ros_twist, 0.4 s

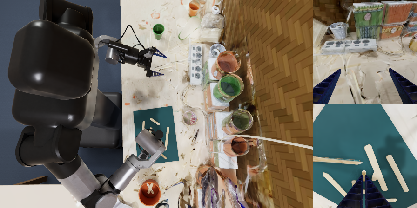R 295 -181 15, 0 0 -100, -85 53 0, 6. L 334 228 84, 95 -12 -30, -12 -99 3, 103. Camera 309 -190 1102, -1 19 -98, 100 4 0

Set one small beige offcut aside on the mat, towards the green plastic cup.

right_twist: {linear: {x: 0.001, y: -0.001, z: 0.017}, angular: {x: 0.00, y: -0.01, z: -0.01}}
right_gripper: {position: 0.000}
left_twist: {linear: {x: 0.000, y: 0.000, z: 0.000}, angular: {x: 0.00, y: 0.00, z: 0.00}}
left_gripper: {position: 0.103}
